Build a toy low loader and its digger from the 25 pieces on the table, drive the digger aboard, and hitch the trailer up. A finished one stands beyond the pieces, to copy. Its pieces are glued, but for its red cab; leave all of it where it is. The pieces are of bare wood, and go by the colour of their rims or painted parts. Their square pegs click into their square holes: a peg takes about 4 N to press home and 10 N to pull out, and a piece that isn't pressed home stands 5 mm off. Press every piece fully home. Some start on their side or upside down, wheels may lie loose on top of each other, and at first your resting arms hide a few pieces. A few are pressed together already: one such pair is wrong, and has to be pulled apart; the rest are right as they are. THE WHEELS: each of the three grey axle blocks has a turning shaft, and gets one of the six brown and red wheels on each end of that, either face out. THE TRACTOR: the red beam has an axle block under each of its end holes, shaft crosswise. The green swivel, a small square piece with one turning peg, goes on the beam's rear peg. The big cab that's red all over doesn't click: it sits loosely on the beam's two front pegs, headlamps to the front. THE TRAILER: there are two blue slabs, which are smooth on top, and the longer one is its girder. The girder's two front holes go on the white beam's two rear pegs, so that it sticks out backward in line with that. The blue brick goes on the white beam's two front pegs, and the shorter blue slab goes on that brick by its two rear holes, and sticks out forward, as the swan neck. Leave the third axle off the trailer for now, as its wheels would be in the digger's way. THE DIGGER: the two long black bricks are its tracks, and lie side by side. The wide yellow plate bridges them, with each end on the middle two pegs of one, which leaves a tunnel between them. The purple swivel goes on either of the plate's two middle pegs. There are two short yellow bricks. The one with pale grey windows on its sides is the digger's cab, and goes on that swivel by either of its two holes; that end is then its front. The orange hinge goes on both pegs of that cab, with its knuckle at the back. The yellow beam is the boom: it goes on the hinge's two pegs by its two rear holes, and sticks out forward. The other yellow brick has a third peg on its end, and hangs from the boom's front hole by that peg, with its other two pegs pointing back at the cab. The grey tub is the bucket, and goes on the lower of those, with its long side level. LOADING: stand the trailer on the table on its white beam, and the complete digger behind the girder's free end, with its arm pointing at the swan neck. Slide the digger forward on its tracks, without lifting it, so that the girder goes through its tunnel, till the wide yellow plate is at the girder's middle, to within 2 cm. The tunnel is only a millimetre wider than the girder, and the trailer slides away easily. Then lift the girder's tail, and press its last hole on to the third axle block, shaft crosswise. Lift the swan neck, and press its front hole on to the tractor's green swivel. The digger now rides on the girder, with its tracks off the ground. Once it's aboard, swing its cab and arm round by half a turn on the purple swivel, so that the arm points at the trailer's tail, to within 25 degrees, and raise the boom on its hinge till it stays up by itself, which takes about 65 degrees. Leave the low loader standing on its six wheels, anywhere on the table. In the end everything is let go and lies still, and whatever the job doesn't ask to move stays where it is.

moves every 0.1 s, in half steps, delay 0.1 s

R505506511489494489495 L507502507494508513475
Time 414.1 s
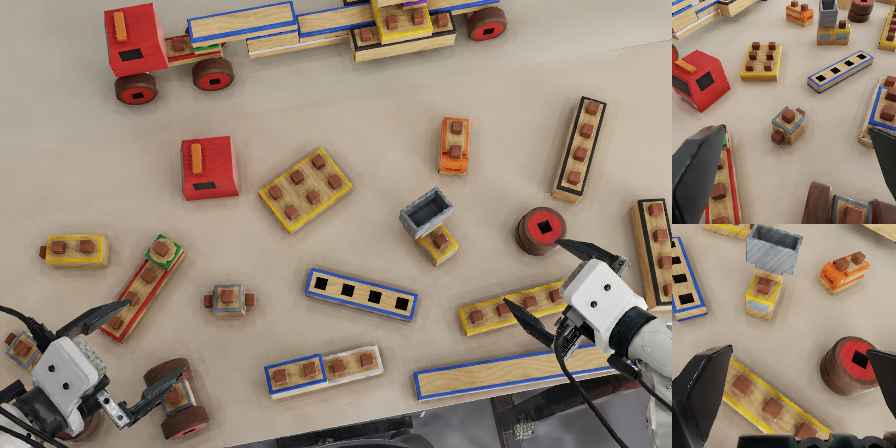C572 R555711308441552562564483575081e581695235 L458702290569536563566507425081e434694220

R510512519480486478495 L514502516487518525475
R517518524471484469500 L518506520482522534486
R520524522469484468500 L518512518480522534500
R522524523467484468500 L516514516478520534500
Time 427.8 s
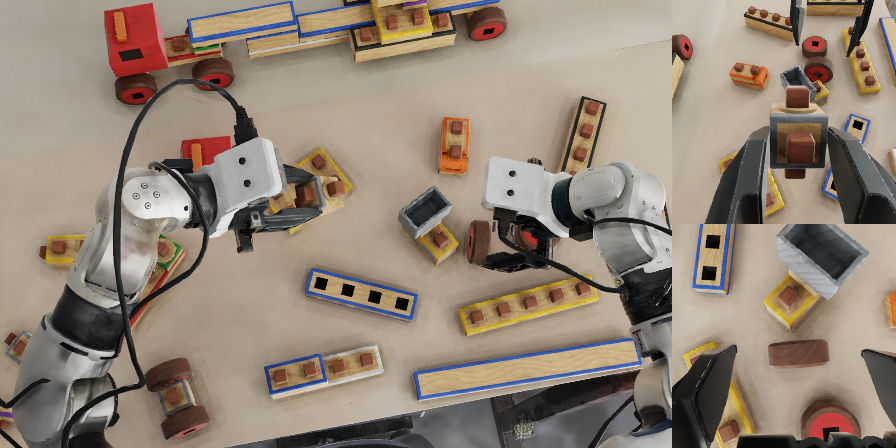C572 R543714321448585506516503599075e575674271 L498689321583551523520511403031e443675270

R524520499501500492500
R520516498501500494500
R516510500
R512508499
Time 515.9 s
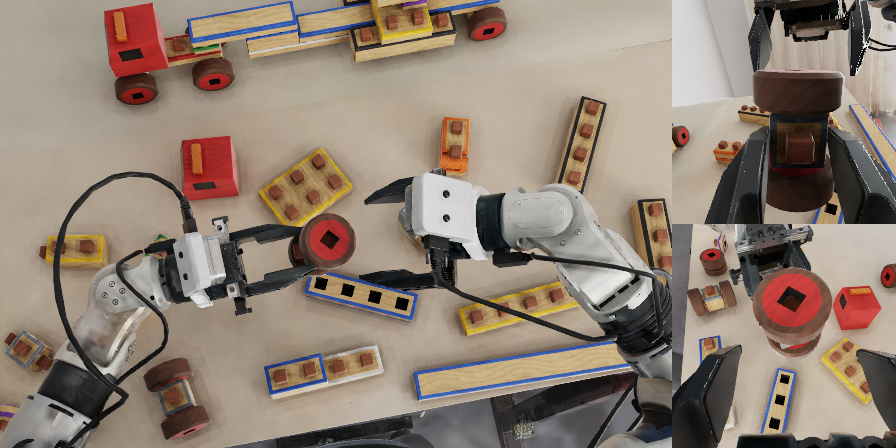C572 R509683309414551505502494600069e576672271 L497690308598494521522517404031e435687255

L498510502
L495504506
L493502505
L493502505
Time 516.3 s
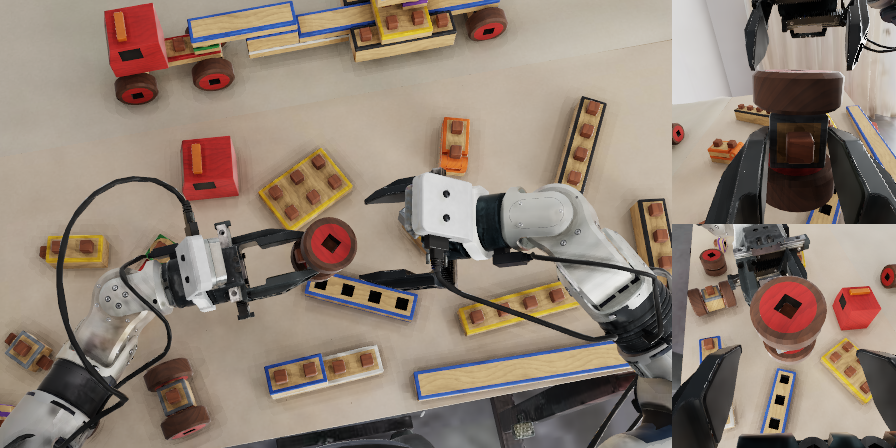C572 R509683309414551505502494600069e576672271 L498691308597493521522515404031e435685256

L495502506
L496502504
L496500504
L496500504
L496500504
L496500504
L496500504
R521522496 L498510498505506511490
R541542493 L501520494508512517490
R553556492 L503528490511516523490
R553554492 L503532488509516525490
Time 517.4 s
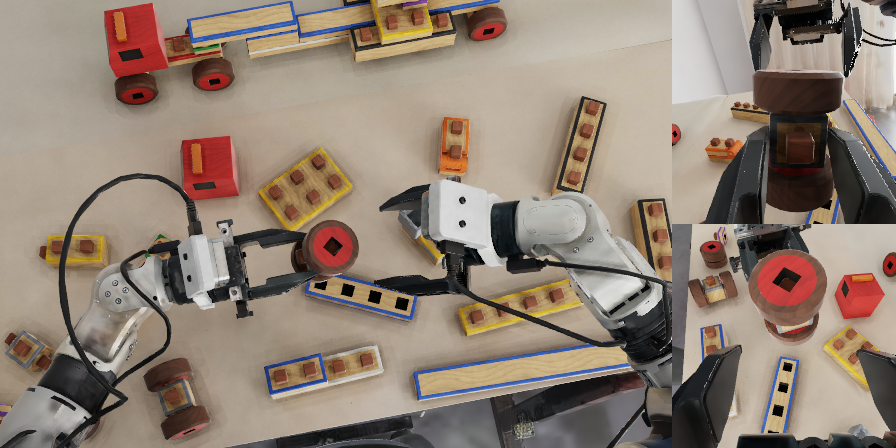C572 R515689308414551505503496600069e579674267 L498693306599499515515519403031e435685257

R553554492 L501530488511516527490
R555556492 L501530490509516527490
R555556492 L501532490509518527490
R557556492 L499534492509516525490
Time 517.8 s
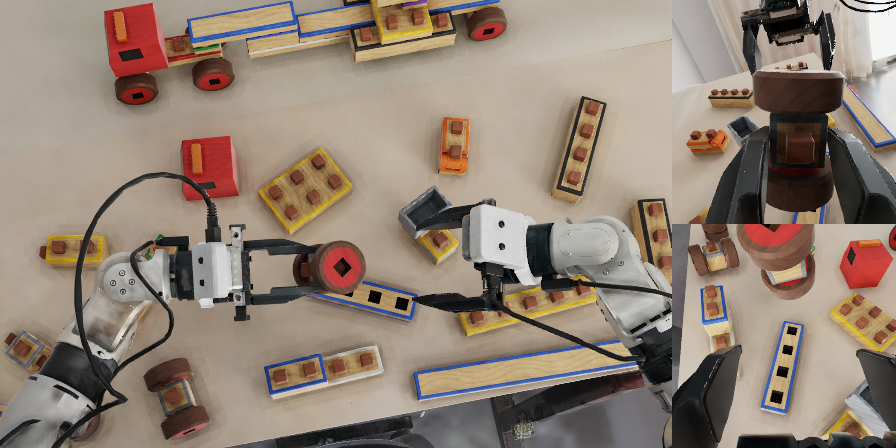C572 R525699306414551505503495600069e582677261 L499697304599512504501526403031e436684259

R559556493 L497534492509516525490
R537536494 L495536489511520531490
R515518496 L495538489512522536490
R502508496 L491542489512524538490
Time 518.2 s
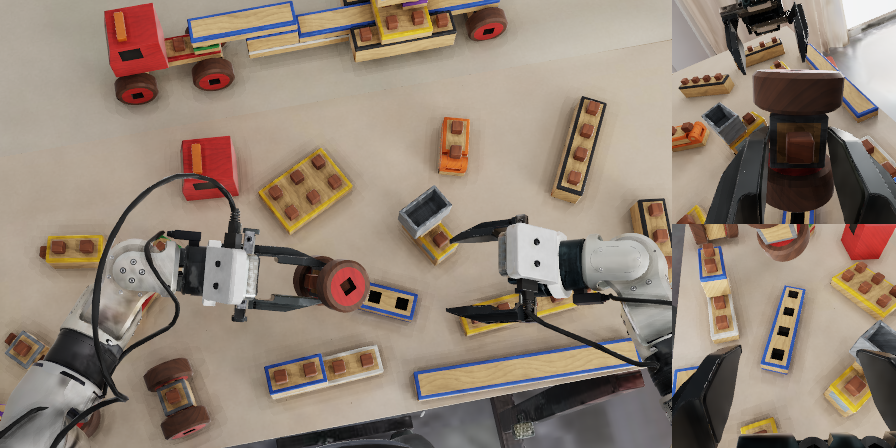C572 R532705306414551506503493600069e583679258 L500702301596528493484531406031e438682262

R500508496 L487546490512522540490
R501508494 L479544494512522540490
R499506494 L474544495511522542490
R499506494 L468540498511520542490
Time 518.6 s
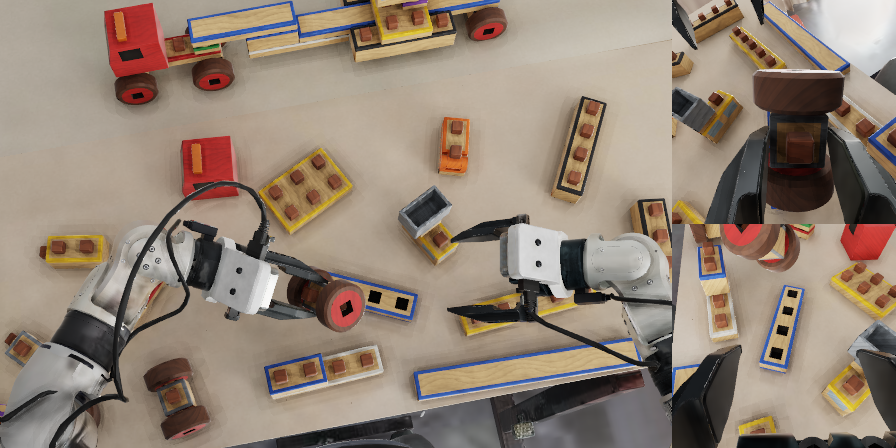C572 R532705306414551506503493600069e583680258 L498709299585549482463531413031e440679266

R499506494 L464538500511520542490
R499506494 L458534501509518543490
R499506494 L453530505509518543490
R499506494 L449526508509516543490
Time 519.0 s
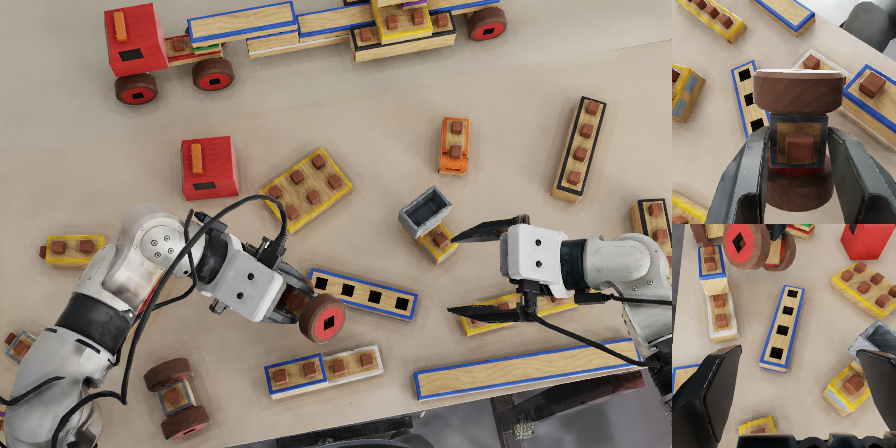C572 R532705306414551506503493600069e583680257 L492714298568569475445525421031e442676269

R499506494 L445524510509516543490
R499506494 L440520513509514545490e510464515
R498506496 L438516515509514545490e512460515
R500504496 L434516515509514547490
